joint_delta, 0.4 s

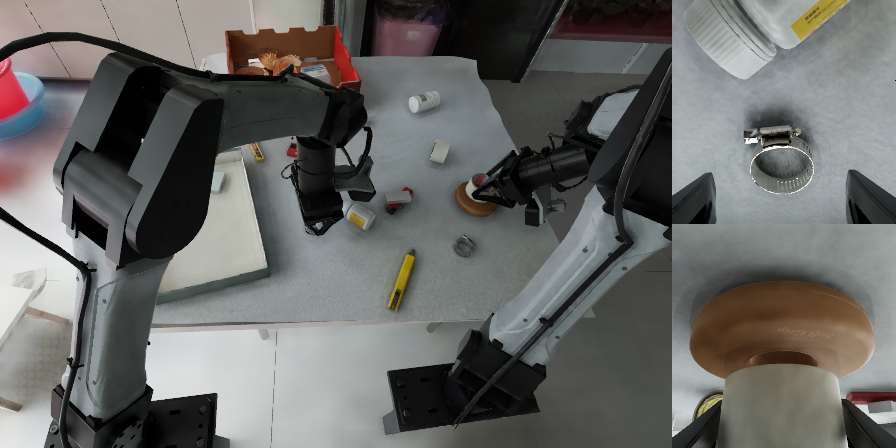R joints -38 115 77 -48 -35 96, 353 -386 47, 40 42 -81, -72 69 0, 53. L joints -41 125 97 -62 0 40, 317 -43 39, 1 -1 -100, -99 -16 -1, 65. Camera -60 -1 556, 56 -12 -82, -13 -99 6

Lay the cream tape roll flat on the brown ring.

R501508496508501499489 L504514477527500500501
